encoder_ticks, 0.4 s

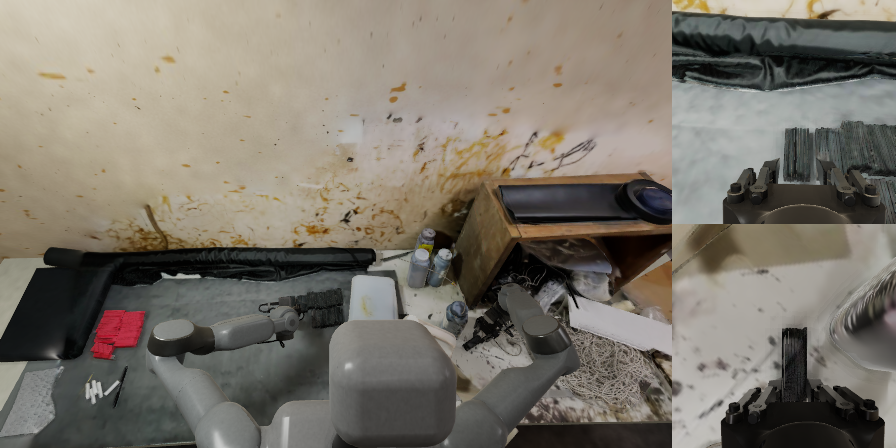R joints 26 32 -111 49 10 42 -44, 447 -556 17, -7 12 -99, 87 50 0, 26. L joints -14 -46 82 -95 -116 1 -52, 578 196 82, 64 6 -77, 9 -100 0, 42. Camera -113 36 1359, 67 -2 -75, -3 -100 1
2341,2418,785,2608,2166,2525,1545,26,1888,1523,2975,966,726,2055,1452,42

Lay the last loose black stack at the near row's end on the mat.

2341,2417,785,2608,2166,2525,1545,0,1885,1524,2973,964,726,2054,1450,43
